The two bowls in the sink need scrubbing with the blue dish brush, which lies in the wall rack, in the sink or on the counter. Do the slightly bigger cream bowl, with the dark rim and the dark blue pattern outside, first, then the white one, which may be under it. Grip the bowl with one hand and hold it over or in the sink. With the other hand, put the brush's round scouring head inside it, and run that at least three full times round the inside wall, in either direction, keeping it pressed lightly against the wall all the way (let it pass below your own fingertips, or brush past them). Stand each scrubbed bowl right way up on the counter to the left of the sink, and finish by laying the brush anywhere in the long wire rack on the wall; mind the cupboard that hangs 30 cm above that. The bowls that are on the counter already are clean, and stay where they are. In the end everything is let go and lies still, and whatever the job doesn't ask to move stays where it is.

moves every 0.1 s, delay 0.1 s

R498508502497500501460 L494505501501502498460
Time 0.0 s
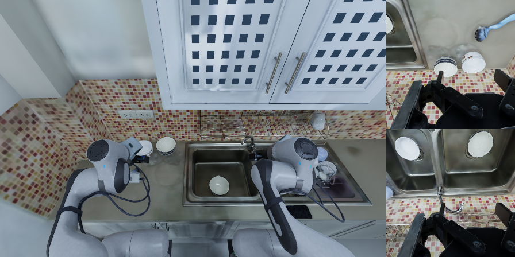C546 R585675366499588548400498502087e570632217 L430677366500589545400500500088e447631218

R496517504495499502460 L487510501501504496460
R493530507490498505460 L477518503502508494460
R490540511487498507469 L470524505504511492476
R488543514485497508485 L468527506504512492491
R485545516484497509493 L468529508505512492500
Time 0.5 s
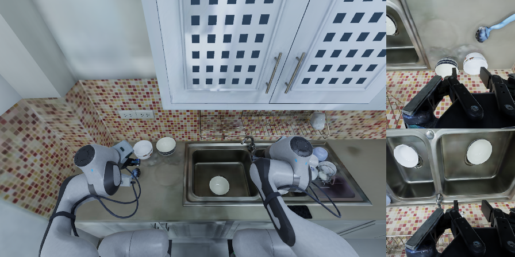C546 R584688366495593536400494502039e572625225 L420685365512587547401509510046e441631219

R485543519484496509500 L468529509505513493500
R485542521484496510500 L467529511505514494500
R489529519489497508500 L475522510504510496500
R490529520490497507500 L474521510504510497500
R490531519490497507500 L471520511504511498500
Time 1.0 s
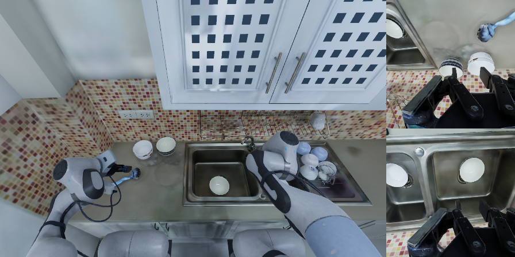C546 R580704370488597519401487501039e576614241 L410695366527582550405516525046e431629222

R488537519490497507500 L465523511505513498500
R489530517492497506500 L470519510504511499500
R490533519493498506500 L469521511504511499500
R489535519493498505500 L468522511504512500500
R488540519493498505500 L465525511505513500500
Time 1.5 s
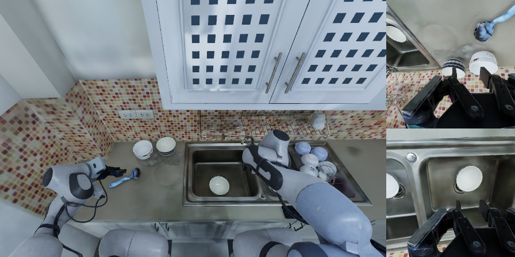C546 R577716373483598509402483501039e578608256 L400703367537578551409518538046e421628226

R490533517495498504500 L470521510504511500500
R490535518496498504500 L470522510504511500500
R490537518496499504500 L469523510504512501500
R489541518497499504500 L466526509505514501500
R491534516497499503500 L472522507504512501500
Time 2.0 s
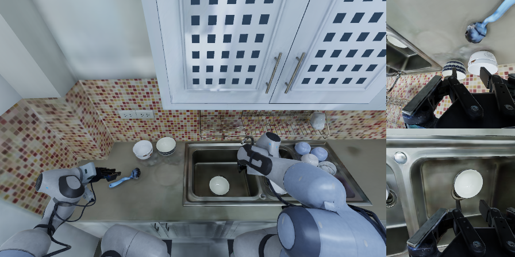C546 R574732376479598502402479501039e577606274 L388714370546572551417516553046e406630234

R491537517498499502500 L473522506504513501500
R491539518498499502500 L472523505504514502500
R490543518 L469527504504516502500
R492536516 L474521504504513501500
R492538516499499501500 L475521505504514501500
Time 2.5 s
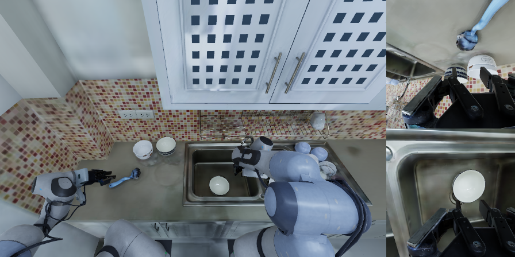C546 R571746379478598499402478501039e573607290 L377725371553571547425512566046e394634241

R491540517 L475521506506515501500
R490544518499500501500 L473524507507516500500
R492537516 L478518508507513499500
R492540516 L481520510508513498500
R491542516 L483522510509513498500
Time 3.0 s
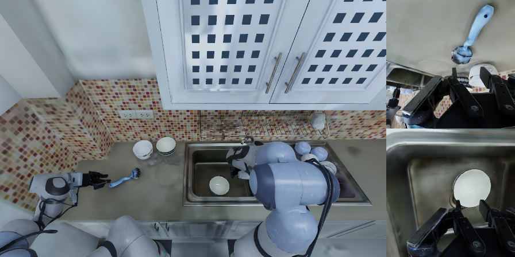C546 R568760382478597497403478502039e568611306 L367735371557571541437507577046e385640248

R489546517 L481527510509514498500
R492539514 L485521510508511497500
R494538513 L491522512507509497500
R497535512 L498521513505507497500
R498532511 L501520512505506498500
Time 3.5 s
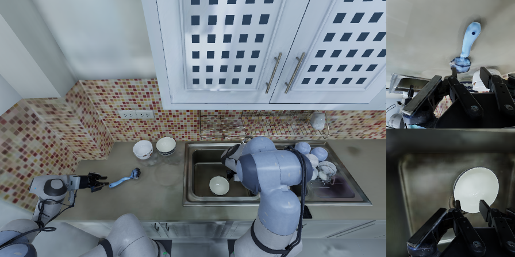C546 R565773385478598497402478501039e564617319 L363744372561569538445503584046e377649252

R499528510501500501500 L503518511504505498500
R499524509 L502515509504504498500
R499518509 L501511508504503498500
R499515508 L501509508503502499500
R499512507 L502507508503502499500
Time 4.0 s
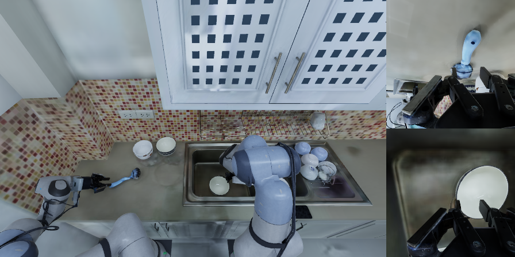C546 R565781386478598496402478501039e563622327 L363750373563568536448502586046e374654254

R499511507 L503507509503501499500
R499511506 L503507510503501499500
R499511506 L503508510503501499500
R499511506 L503508511504500500500
R500508506 L501505510504500500500
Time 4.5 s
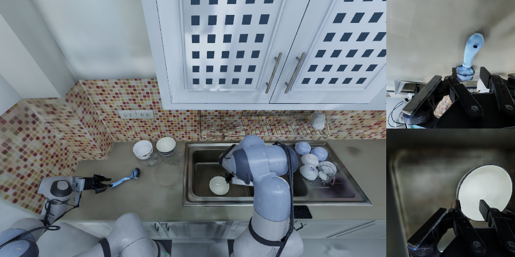C546 R564785386478597496402478501039e563624330 L365753373564568535449503586046e373655255

R500506506 L501503510504500500500
R500503506 L501501509504500499500
R499502505 L501501508503500499500
R499501505 L501500508503500500500
R499501505 L500500508503500500500
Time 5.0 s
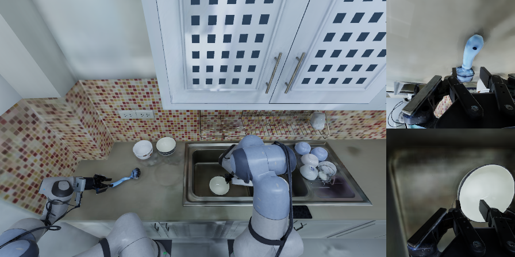C546 R564786386478597497402478501039e563625331 L365754374564568536449502586046e372657255

R500501504 L501500508503500499500
R500501503 L501499507
R500501501 L500498505
L499498502
L499498500
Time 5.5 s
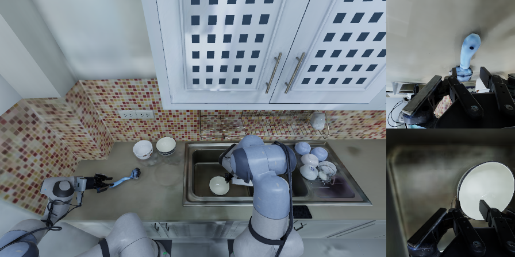C546 R564786387477597498403477501039e563626331 L365754376564566538449500586046e372659254

L500498498
L500498497
L501499497
L501500496
L501500496
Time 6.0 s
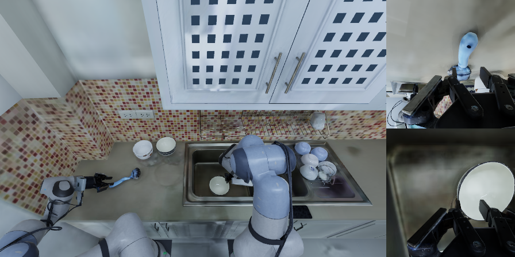C546 R564786387477597498403477501039e563626332 L365754376564566538449500586046e371660254

L501500496
L501500496
L501500496
R500506500 L504505499
R500513499499500501500 L506510501
R500523499 L512518505
R501530499 L515523509
R502532501 L516525513
R502524501 L513519514
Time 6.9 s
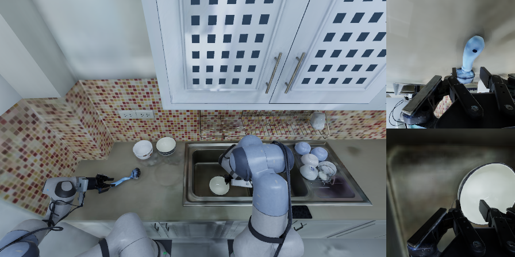C546 R564792386476597497403476501039e563629335 L368758376565567536450502587046e371660255

R501520503 L511516514
R500516503 L509514513
R499513503 L508514512
R499512502 L508513512501499499500
R500512502 L508513512
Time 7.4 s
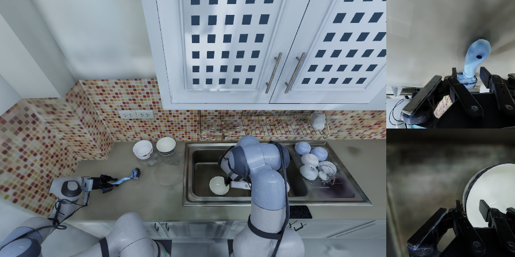C546 R564799386477597497403477501039e564635340 L371762378565567535451502587046e370662257

R500509502 L506510511
R500509502 L505510512
R500509502 L504511511
R500508502 L504511511
R500507501 L504510510
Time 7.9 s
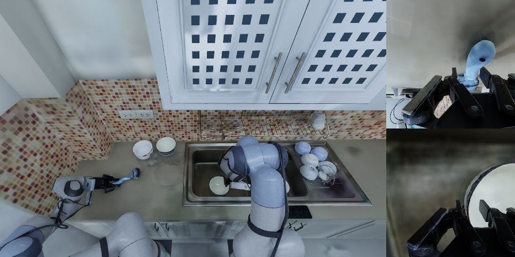C546 R564802386477597497403477501039e565637342 L373764379565567534451503587046e369663258

R501505501 L503508510
R501503501 L502506509
R500501502 L502506509
L501506509
L501506509
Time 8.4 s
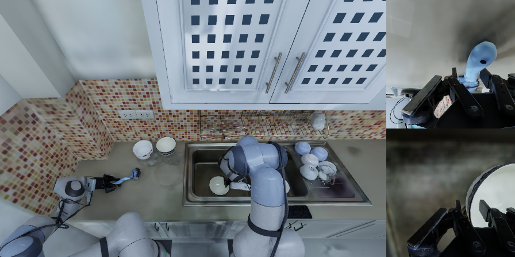C546 R564802387477597497403477501039e565638342 L373765379565567535451502587046e369664258

L502505508
L502503505
L501502503
hold
L498500499
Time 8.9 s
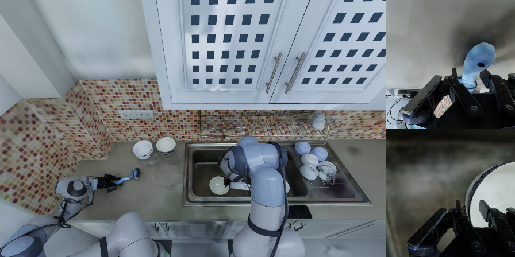C546 R564802387476597497403476501039e565638342 L374766381565566537450502586046e368665259

L498499499
L498499499
L498499499
L498499499
L499499499
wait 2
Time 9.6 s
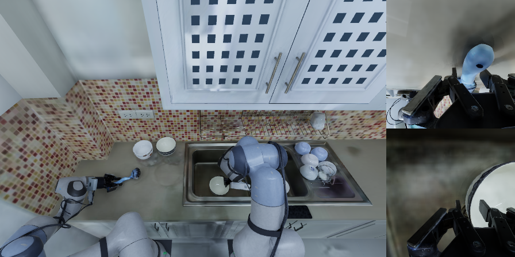C546 R564802387476597497403476501039e565638342 L373766381565566537449501586046e368666259

hold
R500500499500500501460 L500499499500500500460
R500500499500500501460 L500499499500500500460
R500500499500500501461 L500499499500500500460
R500500499500500500477 L500499499500500500472
R500500499500500500493 L500499499500500500475
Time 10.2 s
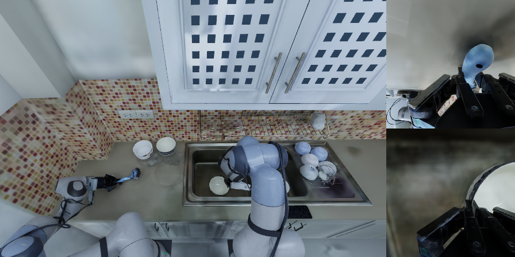C546 R565803387476597497403476501004e566638343 L373766381565566537449501586025e368666259

R499499500500500500495 L500499499500500500475
R499498501500500501495 L500499499500500500475
R499498501500500501495
R499498501
R499498501
R499498501
R499498501
R499492501 L500490499
R499485500 L500482499
R500469499 L504467498497499499490
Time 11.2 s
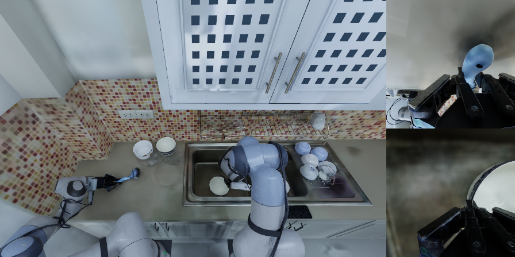C546 R564803387476597497403476501004e566637342 L373764382565566538449501586025e369664258

R501454498501501501495 L509456496495499499490
R504447491504503503495 L519457495489496497490
R505446482506505504495 L528462493484494495490
R506450474509509506495 L537472492479492493490
R508454471512512508495 L542480493476491492490
